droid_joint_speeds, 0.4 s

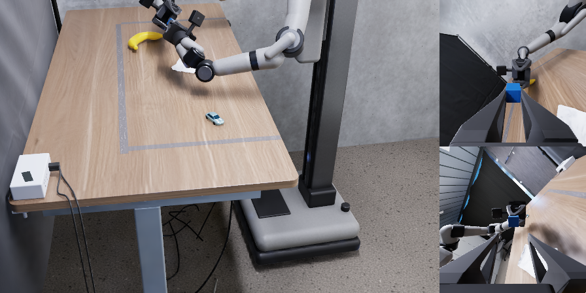R joints -23 26 -12 -90 51 57 -74, 533 -24 163, -7 99 9, 62 11 -77, 54. L joints -18 33 -25 -81 27 -54 -59, 531 48 171, 11 -98 18, -75 -19 -64, 24. Torso joints 705. Base. Camera 731 1796 806, -17 -82 -55, -98 20 0

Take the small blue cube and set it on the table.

[-0.02, 0.00, -0.01, 0.00, 0.00, -0.01, 0.00, 0.40, 0.00, 0.00, 0.00, 0.00, 0.00, 0.01, -0.03, 1.00, 0.000, 0.000, 0.000, 0.000]
